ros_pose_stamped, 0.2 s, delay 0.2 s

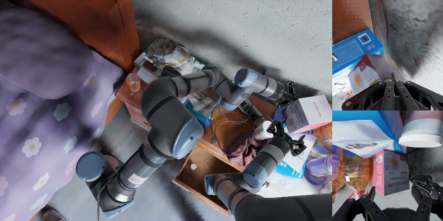R 572 -298 211, 94 -26 -23, 27 96 2, 88. L 709 -260 193, 40 -79 -47, 83 9 55, 0. Camera 65 1 1072, 31 20 -93, 54 -84 0
right_pose: {position: {x: 0.5724, y: -0.2982, z: 0.2111}, orientation: {x: 0.115, y: 0.776, z: -0.075, w: 0.616}}
right_gripper: {position: 0.0876}
left_pose: {position: {x: 0.7086, y: -0.2597, z: 0.1926}, orientation: {x: 0.666, y: 0.539, z: -0.109, w: 0.504}}
left_gripper: {position: 0.0004}

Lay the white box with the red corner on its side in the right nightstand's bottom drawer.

right_pose: {position: {x: 0.6298, y: -0.3164, z: 0.1947}, orientation: {x: 0.115, y: 0.775, z: -0.076, w: 0.616}}
left_pose: {position: {x: 0.7078, y: -0.2623, z: 0.1922}, orientation: {x: 0.666, y: 0.539, z: -0.110, w: 0.504}}
left_gripper: {position: 0.0000}
